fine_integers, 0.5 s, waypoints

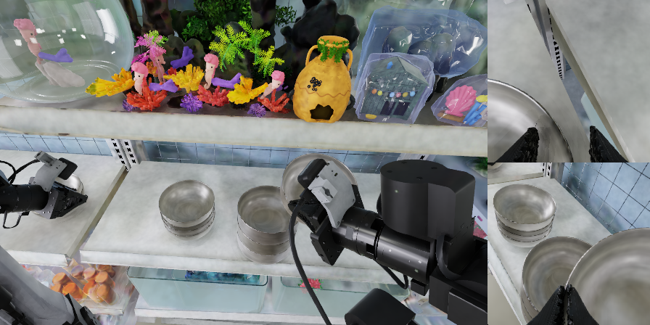R 162 -109 222, 69 56 -45, 70 -68 22, 5. L 338 392 52, 61 -36 -71, -51 -86 1, 38. Camera -83 -4 555, 73 -5 -68, -5 -100 2
16178,-10938,22157,-22366,-11193,-15004,459,33803,39238,5244,26317,-7124,10879,3769

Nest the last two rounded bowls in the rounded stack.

17682,-4897,22436,-20948,-10740,-15051,0,33683,39134,5630,26445,-7142,11181,0
